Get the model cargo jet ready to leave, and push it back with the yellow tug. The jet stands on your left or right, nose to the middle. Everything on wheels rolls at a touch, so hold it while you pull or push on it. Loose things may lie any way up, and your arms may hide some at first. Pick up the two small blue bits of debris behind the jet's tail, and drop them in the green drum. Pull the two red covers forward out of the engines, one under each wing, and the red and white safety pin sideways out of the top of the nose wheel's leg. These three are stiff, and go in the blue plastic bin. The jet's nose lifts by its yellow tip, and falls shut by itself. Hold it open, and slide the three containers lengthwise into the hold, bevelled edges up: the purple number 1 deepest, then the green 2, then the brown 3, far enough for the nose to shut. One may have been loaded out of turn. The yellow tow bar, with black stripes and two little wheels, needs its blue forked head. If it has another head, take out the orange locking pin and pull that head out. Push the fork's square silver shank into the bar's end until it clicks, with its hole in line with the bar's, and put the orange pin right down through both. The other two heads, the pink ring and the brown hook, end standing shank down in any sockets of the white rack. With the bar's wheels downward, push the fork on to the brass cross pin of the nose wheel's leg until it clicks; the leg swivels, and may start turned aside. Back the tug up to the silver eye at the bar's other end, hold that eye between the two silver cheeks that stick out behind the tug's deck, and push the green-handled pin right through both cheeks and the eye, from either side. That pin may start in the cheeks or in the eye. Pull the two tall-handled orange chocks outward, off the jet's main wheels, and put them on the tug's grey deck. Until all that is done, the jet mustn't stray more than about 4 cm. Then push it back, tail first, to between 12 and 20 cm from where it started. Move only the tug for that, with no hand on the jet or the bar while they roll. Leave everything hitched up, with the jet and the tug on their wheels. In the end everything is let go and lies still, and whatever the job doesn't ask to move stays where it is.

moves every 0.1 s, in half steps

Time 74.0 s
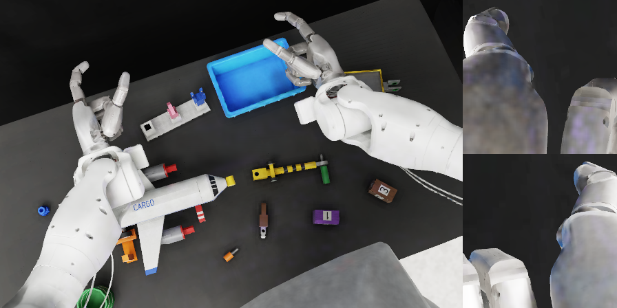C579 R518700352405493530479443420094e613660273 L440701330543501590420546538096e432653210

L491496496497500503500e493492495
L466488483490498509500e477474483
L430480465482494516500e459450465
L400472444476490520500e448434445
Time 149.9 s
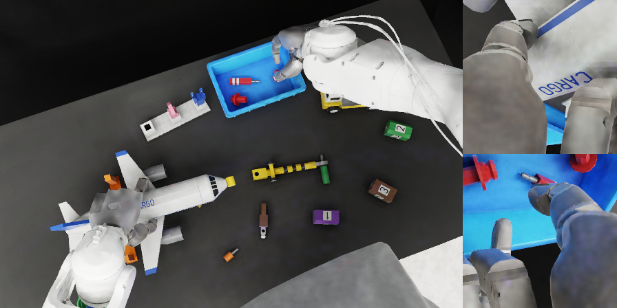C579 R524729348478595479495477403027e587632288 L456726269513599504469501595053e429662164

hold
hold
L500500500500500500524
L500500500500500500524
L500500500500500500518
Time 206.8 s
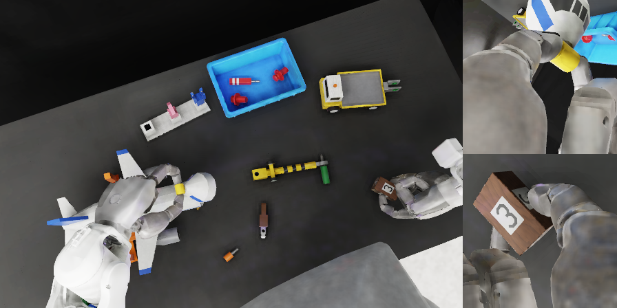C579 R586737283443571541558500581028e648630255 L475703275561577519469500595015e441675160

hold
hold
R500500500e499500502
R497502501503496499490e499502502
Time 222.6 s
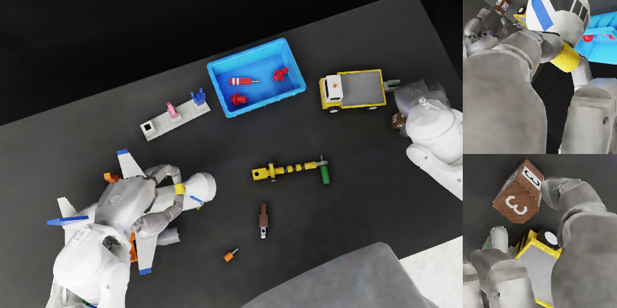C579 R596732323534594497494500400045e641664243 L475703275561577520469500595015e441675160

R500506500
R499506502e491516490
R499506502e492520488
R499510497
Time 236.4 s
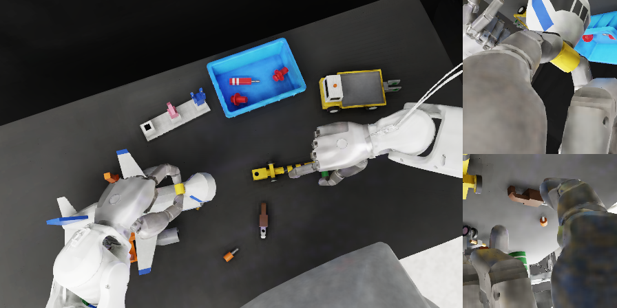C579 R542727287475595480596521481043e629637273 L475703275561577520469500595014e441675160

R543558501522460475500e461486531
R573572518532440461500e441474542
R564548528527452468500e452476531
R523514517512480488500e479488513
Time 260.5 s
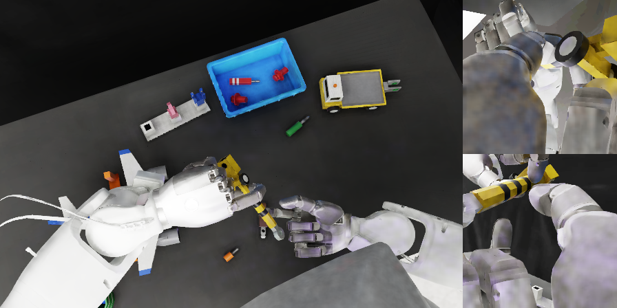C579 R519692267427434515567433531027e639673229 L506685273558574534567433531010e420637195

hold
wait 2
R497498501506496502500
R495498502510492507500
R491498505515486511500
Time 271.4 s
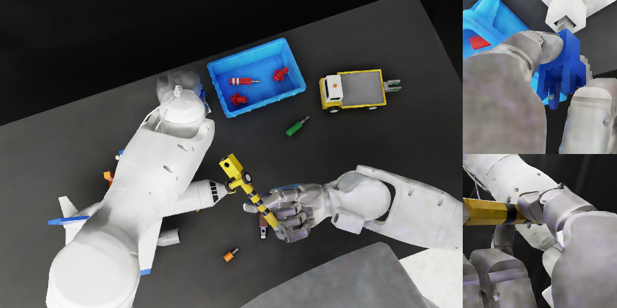C579 R512687268441422479571438532011e628676246 L480732331511599504452502587013e456645237

L497472501
L499476502
L499488502
hold
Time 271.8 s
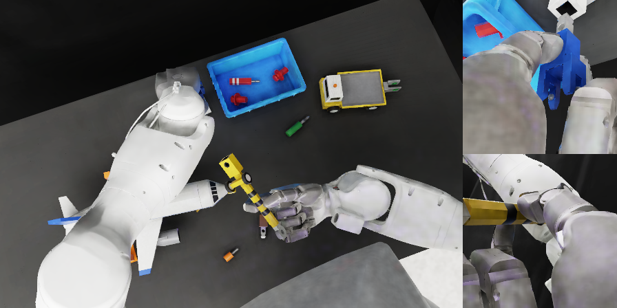C579 R512687268441422479571438532011e628676246 L480728331511599504451502587013e454643237

hold
hold
R498504499504500500492e500498504
R495518496519502497492e496492520
R495532496532502496492e493484536
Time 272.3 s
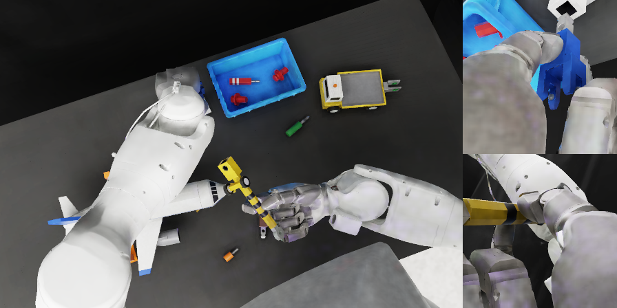C579 R512690268440425472571434525011e627675249 L480728331511599504451502587013e454643237

R500538496543498497492e488476547
R509538495550494500492e489470552
R520536498549492502492e489466550
R529532499543490501492e494466543
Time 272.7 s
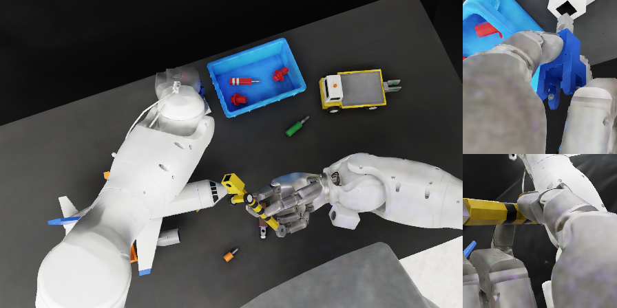C579 R515699266442441445570429503011e625669259 L480728331511599504451502587013e454643237

R530524502532490501492e495470533
R521514502519492502492e496482520
R508504501506496501492e499494506
hold
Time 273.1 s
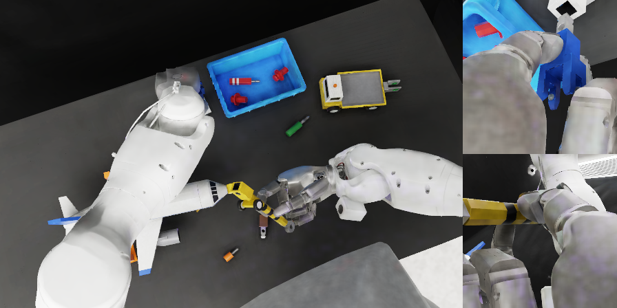C579 R518701266445448435570429497011e624665263 L480728331511599504451502587013e454643236

hold
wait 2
L500494496497500497490e491498496
L503476482494506484490e465492481
L507442468494514469490e434484461
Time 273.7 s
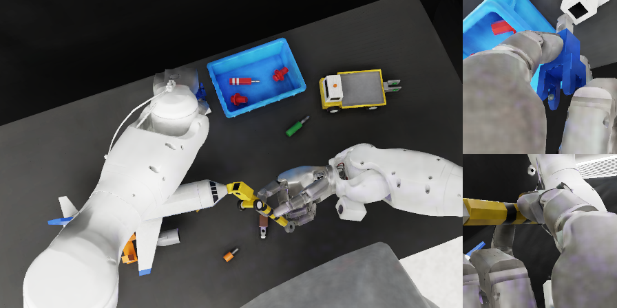C579 R518701266445448435570429497011e624665263 L481723328521598500455509589013e449642233

L500400461498520460490e414478441
L493362456503524458490e410474426
L487338449508526462490e417472419
L481338444513526471490e430474420
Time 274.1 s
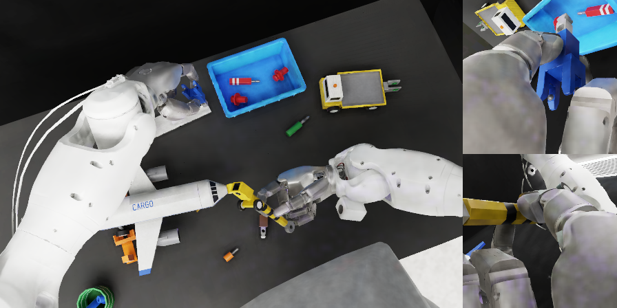C579 R518701266445448435570429497011e624665263 L481692318549587496478516596013e432636219

L479366447512520481490e449478430
L485420465507512490490e471486457
L493472486503504497490e490496483
L499496497
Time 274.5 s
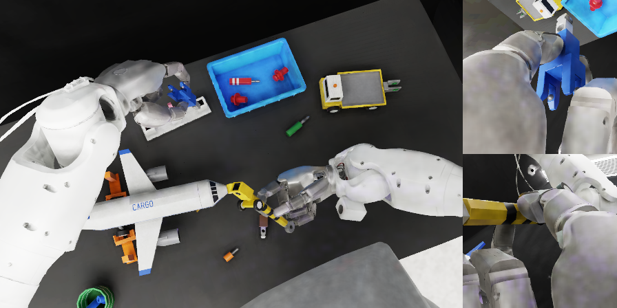C579 R518701266445448435570429497011e624665263 L479678312554584496487513598013e425634210

hold
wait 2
L521508461494508484490e492514479
L561512374482528455490e477540431
L574502312477538438490e471550396
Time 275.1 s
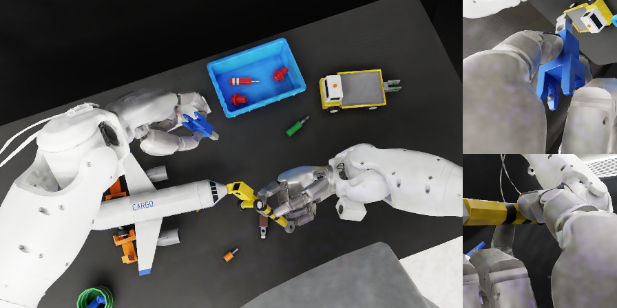C579 R518701266445448435570429497011e624665263 L488678293570569481505522597013e423638202

L549492347482526451490e478532410
L514496438493510482490e492510462
L500500489
hold
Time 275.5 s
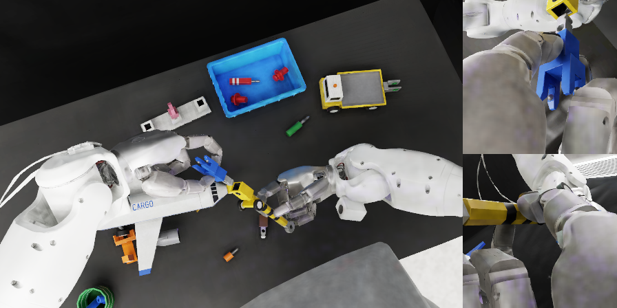C579 R518701266445448435570429497011e624665263 L492677280577557472516525595013e420642193

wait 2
L509498495502502505490
L514496493504504511490
L509498495503504508490
L506504496
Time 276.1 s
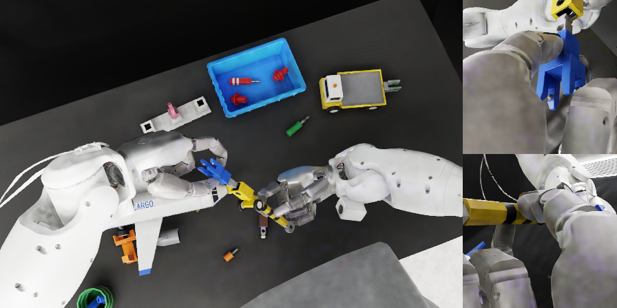C579 R518701266445448435570429497011e624665263 L494677279574561471517524595013e420641193

L508508497
L508508497
L506506496
L506506496
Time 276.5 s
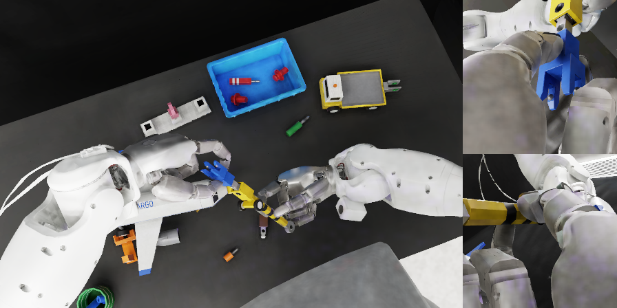C579 R518701266445447435570429498011e624665263 L495678278574561471517524595013e420642193

L508506497
L506506496
L506506496
L505506498
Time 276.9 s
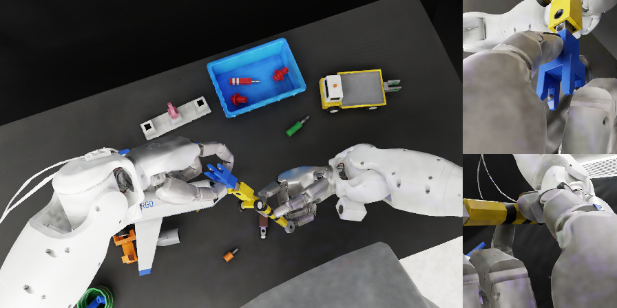C579 R518701266445448435570429498011e624665263 L496679277574561471517524595013e420642193

L505504498
L503502497
L503504497
L505504498
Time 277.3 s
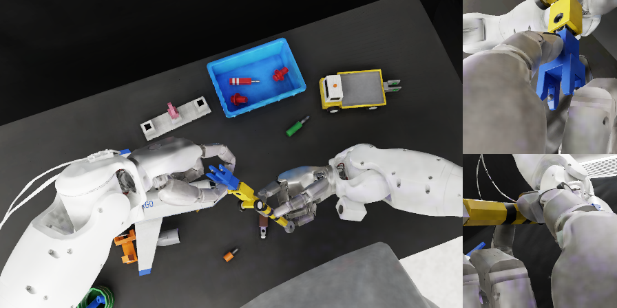C579 R518701266445448435570429498011e624665263 L497680277574561471517524595013e421643193

L505504498
L505504498
L506506496
L506506496
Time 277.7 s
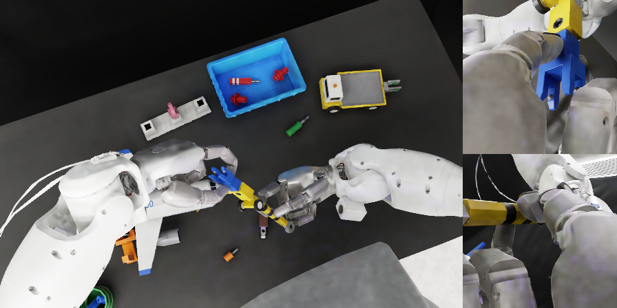C579 R518701266445448435570429498011e624665263 L498681276574561471517524595013e421643193

L503504497
hold
hold
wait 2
L503500499500500500521
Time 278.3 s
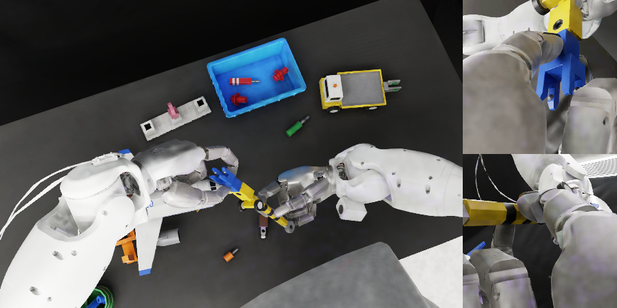C579 R518701266445448435570429498011e624665263 L498681276574561471517524596014e421643193

L503500499500500500521
L500500500500500500514
hold
hold
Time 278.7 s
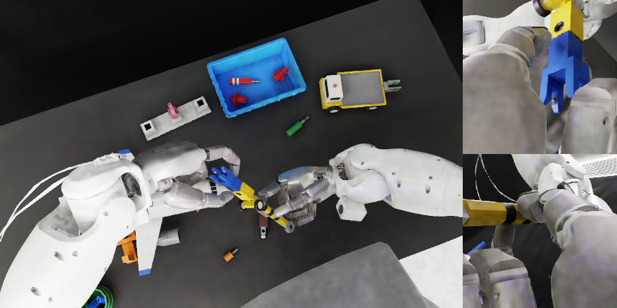C579 R518701266445448435570429498011e624665263 L499682276574561471517524595028e421643193

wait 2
L496490505
L491480507
L488476508
L491482507
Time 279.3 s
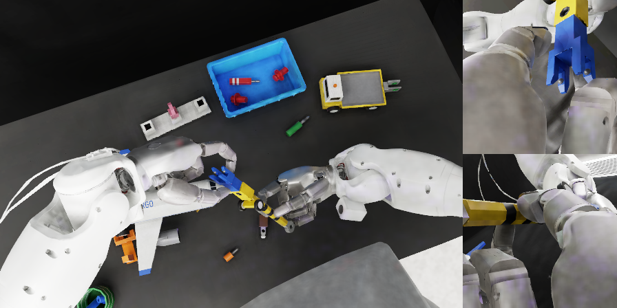C579 R518701266445448435570429498011e624665263 L497678277574561471517524595028e420642193

L493482506
L491476507
L490480509
L494492504
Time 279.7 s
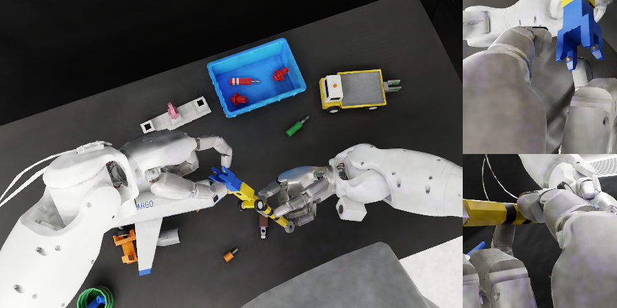C579 R518701266445448435570429498011e624665263 L495674279574561471517524595028e420640193

hold
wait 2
L482500501493496497500e498494499
L443502506475490492500e493478495
L415496509465484489500e492468494
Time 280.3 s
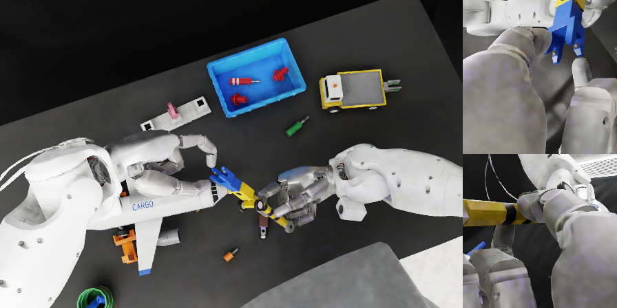C579 R518701266445448435570429498011e624665263 L487674279578554468514536592028e419638193

L431488507475486492500e492474492
L468494504491494496500e497488497
L493498501
hold
